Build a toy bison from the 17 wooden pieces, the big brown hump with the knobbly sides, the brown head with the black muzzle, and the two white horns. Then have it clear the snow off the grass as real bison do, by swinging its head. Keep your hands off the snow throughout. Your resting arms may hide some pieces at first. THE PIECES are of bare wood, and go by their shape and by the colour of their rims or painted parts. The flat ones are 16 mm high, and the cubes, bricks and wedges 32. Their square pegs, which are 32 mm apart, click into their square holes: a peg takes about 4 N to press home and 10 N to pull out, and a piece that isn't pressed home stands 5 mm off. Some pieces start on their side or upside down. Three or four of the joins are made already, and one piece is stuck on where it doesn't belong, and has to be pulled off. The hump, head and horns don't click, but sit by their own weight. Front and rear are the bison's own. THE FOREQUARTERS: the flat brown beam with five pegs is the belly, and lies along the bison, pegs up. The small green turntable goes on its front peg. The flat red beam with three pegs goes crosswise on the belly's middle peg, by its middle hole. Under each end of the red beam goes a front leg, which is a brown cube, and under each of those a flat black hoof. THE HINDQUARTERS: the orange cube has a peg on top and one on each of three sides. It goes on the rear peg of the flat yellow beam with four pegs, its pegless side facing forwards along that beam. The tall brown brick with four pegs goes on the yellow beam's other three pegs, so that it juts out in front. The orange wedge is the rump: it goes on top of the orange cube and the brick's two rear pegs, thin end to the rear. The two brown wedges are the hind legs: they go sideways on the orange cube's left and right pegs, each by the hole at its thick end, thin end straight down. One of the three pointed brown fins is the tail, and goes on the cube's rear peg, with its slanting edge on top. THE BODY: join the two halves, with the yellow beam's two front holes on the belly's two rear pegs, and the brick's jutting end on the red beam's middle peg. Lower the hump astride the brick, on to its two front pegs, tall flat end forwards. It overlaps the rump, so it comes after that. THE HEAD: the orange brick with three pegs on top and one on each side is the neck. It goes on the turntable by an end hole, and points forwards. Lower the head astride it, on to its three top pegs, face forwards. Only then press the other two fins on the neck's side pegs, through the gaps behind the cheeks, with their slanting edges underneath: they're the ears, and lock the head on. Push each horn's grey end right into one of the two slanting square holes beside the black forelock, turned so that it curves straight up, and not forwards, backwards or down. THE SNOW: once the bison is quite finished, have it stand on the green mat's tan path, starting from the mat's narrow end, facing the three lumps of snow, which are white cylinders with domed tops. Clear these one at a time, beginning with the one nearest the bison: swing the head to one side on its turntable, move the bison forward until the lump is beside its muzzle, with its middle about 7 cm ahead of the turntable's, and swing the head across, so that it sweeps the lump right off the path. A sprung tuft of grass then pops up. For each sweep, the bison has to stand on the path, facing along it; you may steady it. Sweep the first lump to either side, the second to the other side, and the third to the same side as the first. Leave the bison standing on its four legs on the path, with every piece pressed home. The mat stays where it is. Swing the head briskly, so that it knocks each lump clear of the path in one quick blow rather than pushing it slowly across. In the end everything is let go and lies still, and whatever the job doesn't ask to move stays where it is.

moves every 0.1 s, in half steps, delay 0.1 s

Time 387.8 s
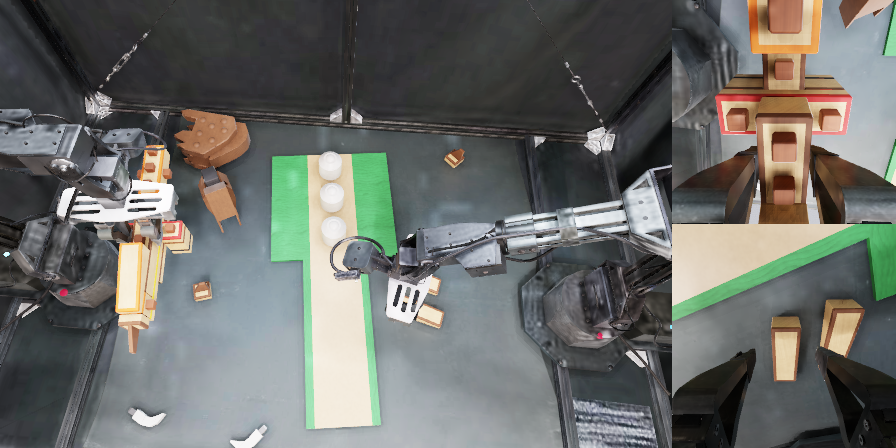C564 R537702313498600500533501594053 L429665322501600493400500491031

R507536497
R507532497
R507532497
R508532498
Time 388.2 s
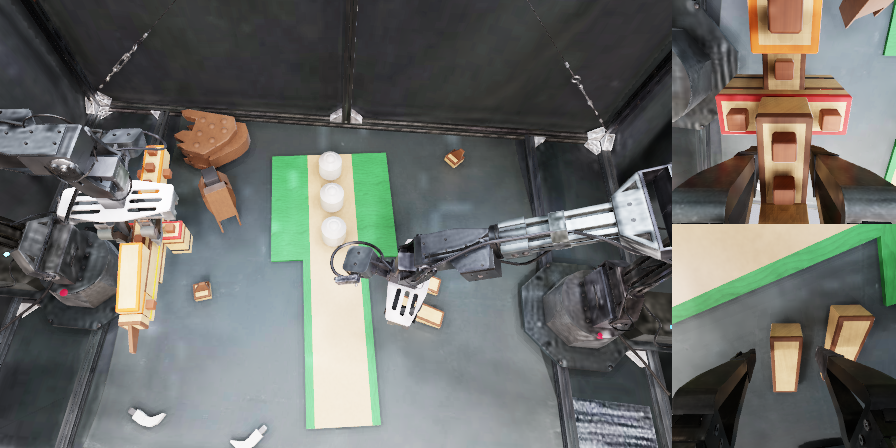C564 R537706313498600500533501594053 L429665322501600493400500491031

R508530498
R508530498
R506528499
R506528499
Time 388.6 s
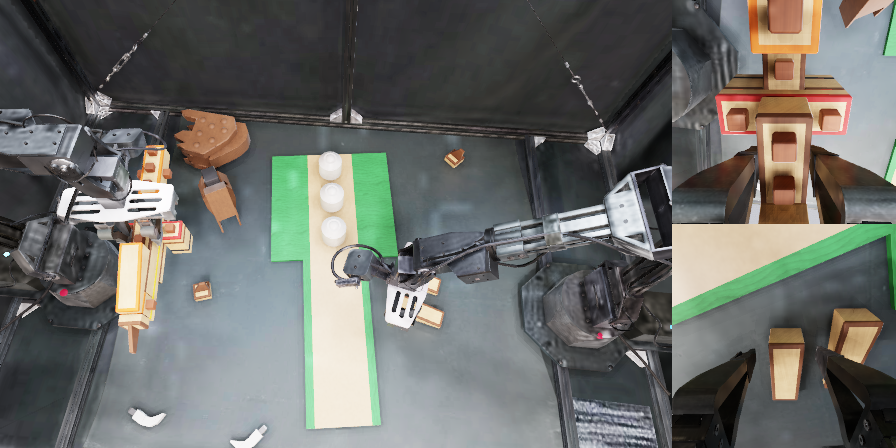C564 R537710313498600500533501594053 L429665322501600493400500491031

R506522499
R508516498
R508512498
R508512498
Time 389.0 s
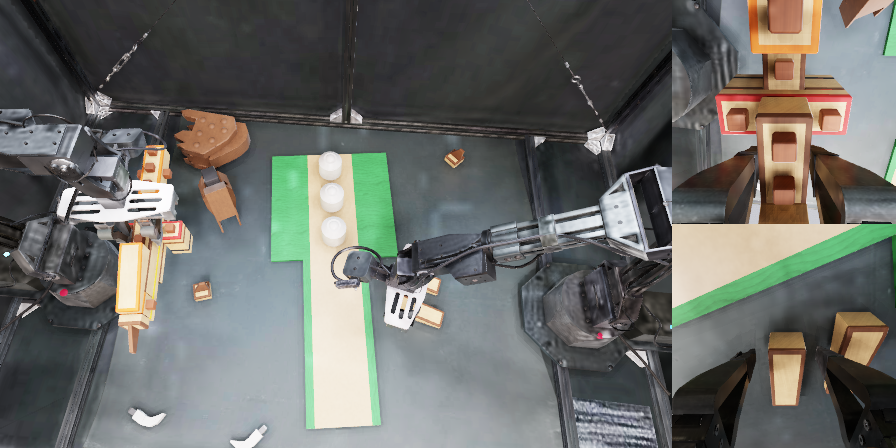C564 R537711313498600500533501594053 L429665322501600493400500491031

R508512498
R506512499
R506512499
R506512499
R506512499
R506510499
R506508499
R504504498
R503504499
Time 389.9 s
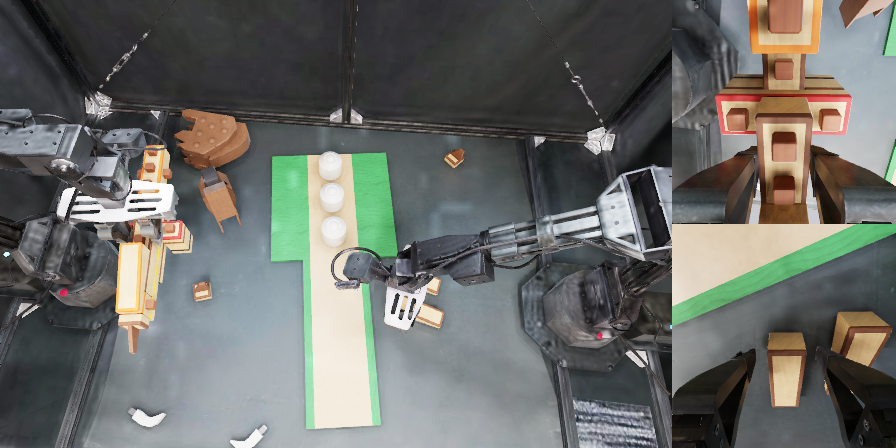C564 R538713313500600500533501594053 L429665322501600493400500491031

R503504499
R503504499
R503504499
R503504499
R503502499
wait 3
R502500501501500498460 L510494499500516500490
R502500501501500498460 L520490498500532500490
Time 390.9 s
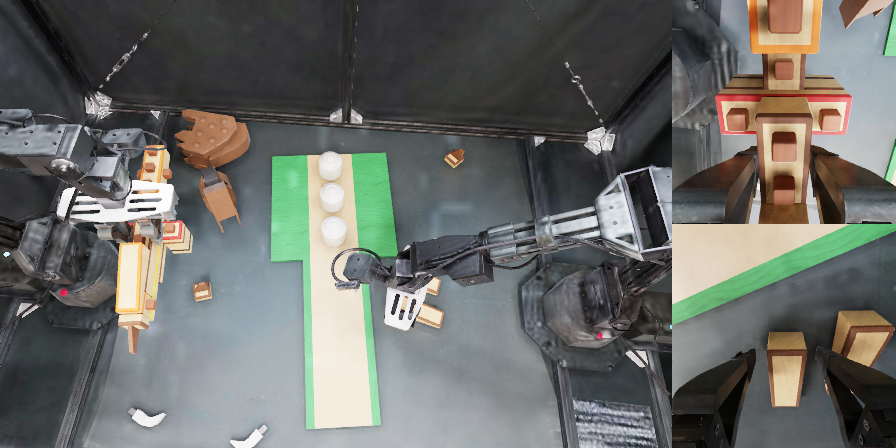C564 R538713313501600499533500594046 L429665322501600493400500493031

R502472501500500500461 L531486496503542499490
R498440499500500500470 L536482494503544499490
R493444500501500503470 L525486494501528498490
R486452500501498522470 L528486496501528498490
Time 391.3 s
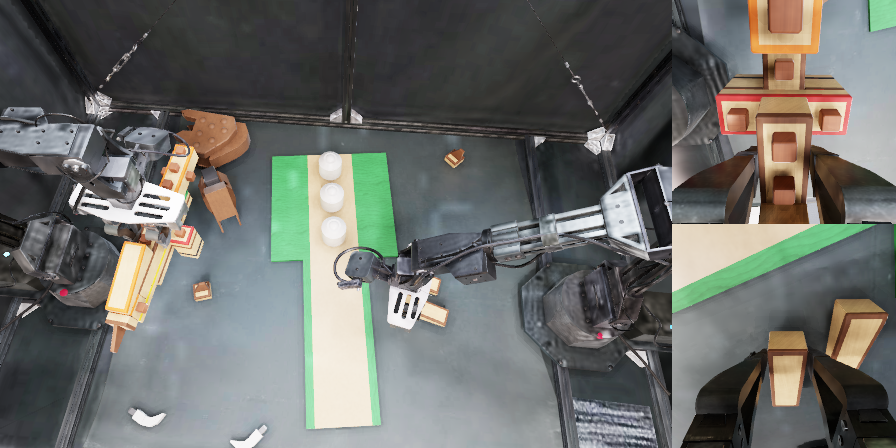C564 R540709312504600499533500594031 L433664322499600494401500516031

R484460499502496539490 L534484495501534498490
R487462499502496546490 L540484492501542498490
R491464499502494546490 L543484492502544497490
R491462499502494546490 L544482490502544497490
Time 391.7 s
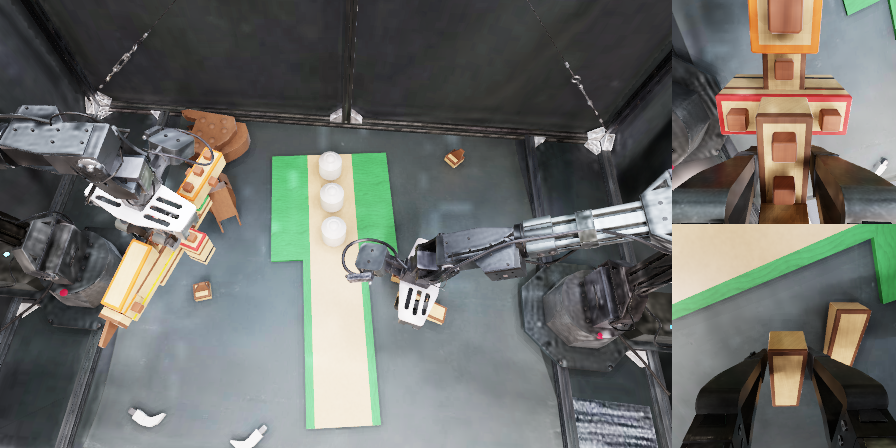C564 R538703312484599500531505595031 L439662321498600495407500538031

R489462498504494547490 L547484489504544498490
R489460498504496547490 L549484486504544498490
R488458497504496547490 L549484486502544497490
R488456497504494547490 L550486484501544498490
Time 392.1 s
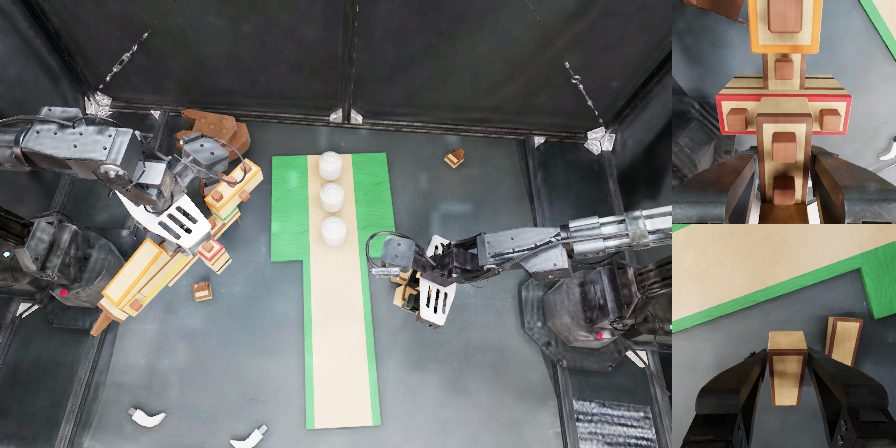C564 R537698312458591500526511596031 L447660319497600497422499562031

R489456495505494545490 L551486487501544498490
R487454494505496545490 L551486482502544497490
R486452496505494545490 L551486482502544497490
R485452493506494546490 L552488481502544497490
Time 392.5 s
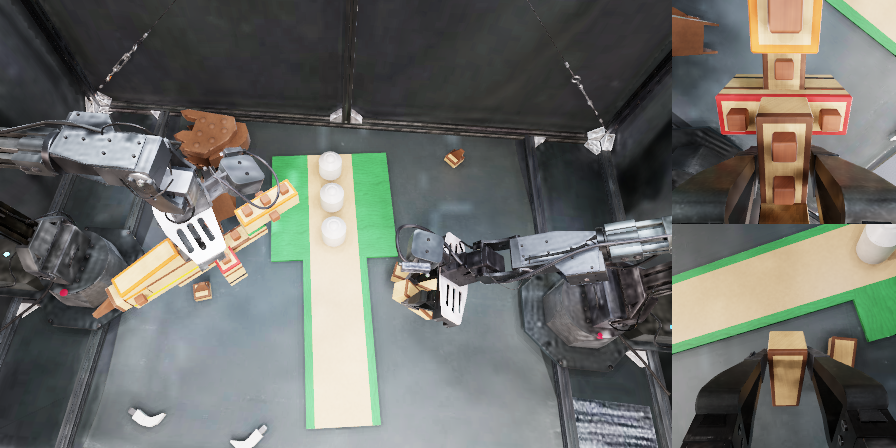C564 R536691312438578501520515597031 L454659317495600498439498579031

R485452493505496545490 L552488481501544498490
R484452495505496545490 L552488481500544496490
R484450492507494545490 L550488480500544496490
R481450493509494546490 L552488478500544496490
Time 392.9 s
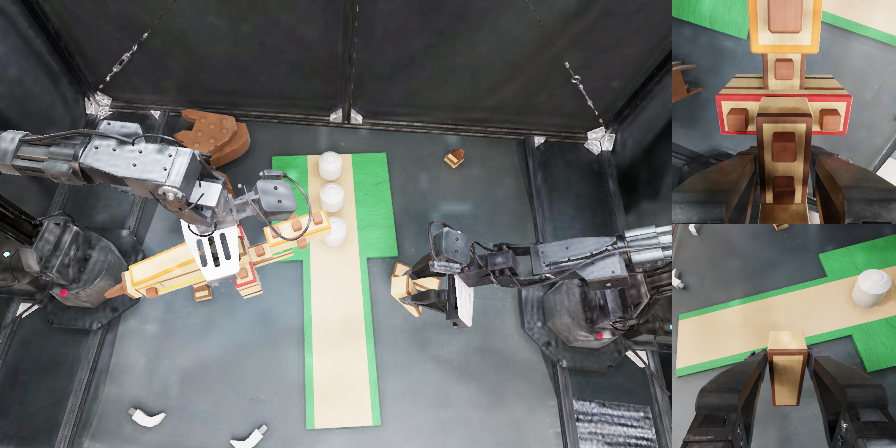C564 R533682311417556502513515598031 L465659313495600501467498594031

R481450493510494544490 L552490478500544496490
R478452493510496544490 L550490477500546496490
R478456493510496544490 L550490477501544498490
R476462497511498542490 L550492477501544498490
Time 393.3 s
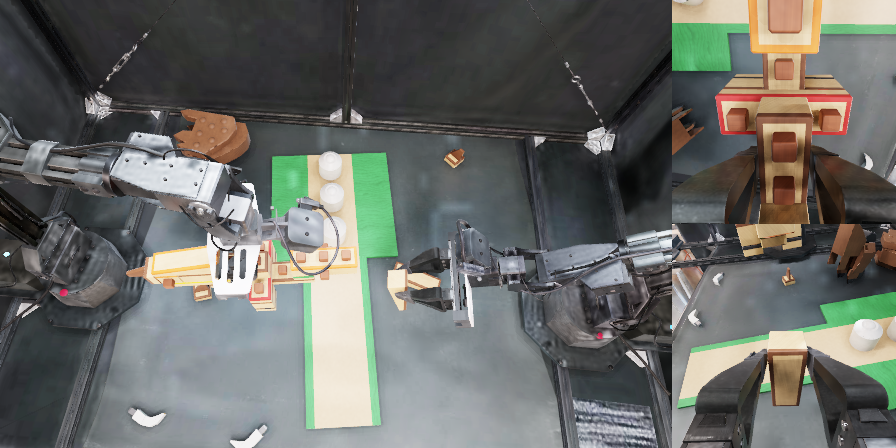C564 R529674311405531503507512599031 L473659309494600502495497600031

R473468497512500541490 L550492477500544496490
R471482501513500536490 L547492478500544496490
R470494503514502535490 L545492476500544496490
R457508508508502521490 L544492475500544496490
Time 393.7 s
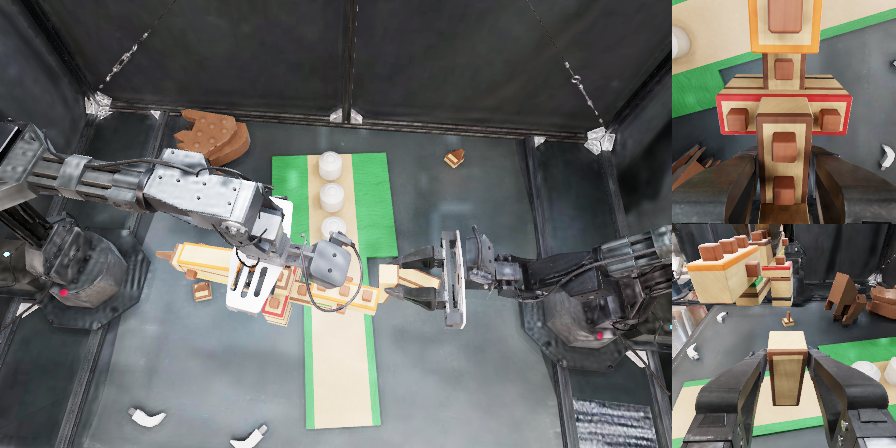C564 R525669311400507504505505600031 L482660305494600505523497597031

R447520514504500509490 L542492474498544496490
R458512511 L539492475498544496490
R476498508 L538494477498544496490
R490494501 L536496476499544497490
